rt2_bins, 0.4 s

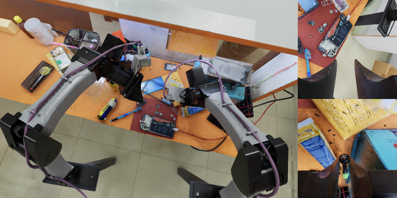R 396 -186 43, 19 4 -98, 98 3 20, 16. L 328 61 190, -11 -79 -60, -65 -40 64, 29. Camera 154 1 774, 28 4 -96, 15 -99 0

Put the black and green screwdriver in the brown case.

0 127 129 136 127 133 122 253 128 128 128 128 128 128 169
